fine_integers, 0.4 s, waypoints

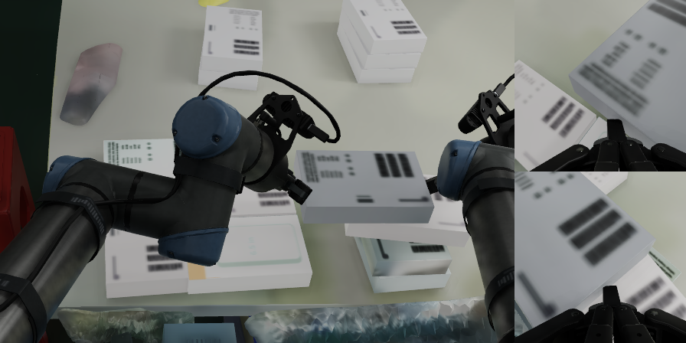R 756 -447 163, 39 44 -81, 75 -66 0, 0. L 760 -221 161, 43 -52 -74, -77 -64 0, 0. Camera 6 0 924, 71 -15 -69, -11 -99 11
75585,-44660,16330,-25245,-11367,-8135,0,76035,-22134,16107,24233,-11368,9317,34

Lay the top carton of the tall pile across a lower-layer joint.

75427,-41537,16744,-25112,-11586,-8081,0,75514,-19885,16615,24089,-11410,9411,23
